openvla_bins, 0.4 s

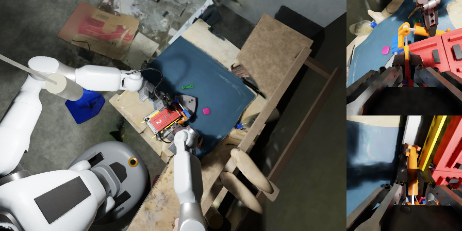R 22 52 1040, -11 -20 97, -74 -64 -21, 18. L 17 -30 1009, 72 49 50, -69 56 45, 9. Camera 1087, 0 -13 -99

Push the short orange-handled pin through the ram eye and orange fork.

128 127 128 129 128 128 0 133 134 128 129 126 127 0
